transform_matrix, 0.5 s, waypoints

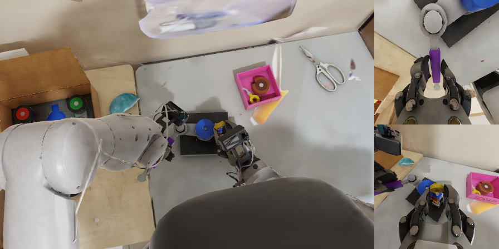R 392 -93 102, 87 38 -31, 40 -92 0, 30. L 365 74 63, 8 -16 -98, -73 -68 5, 23. Camera 183 36 1088, 23 -4 -97, -16 -99 0
right matrix: 0.282 0.396 0.874 0.392 0.118 -0.918 0.378 -0.093 0.952 -0.004 -0.305 0.102; gripper: 0.030
left matrix: 0.678 -0.731 0.078 0.365 -0.716 -0.681 -0.156 0.074 0.167 0.050 -0.985 0.063; gripper: 0.023

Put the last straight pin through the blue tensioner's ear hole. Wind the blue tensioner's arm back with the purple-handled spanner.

right matrix: 0.289 0.392 0.873 0.392 0.108 -0.920 0.377 -0.093 0.951 -0.014 -0.309 0.092; gripper: 0.000
left matrix: 0.672 -0.735 0.088 0.369 -0.719 -0.677 -0.158 0.073 0.176 0.042 -0.984 0.064; gripper: 0.000
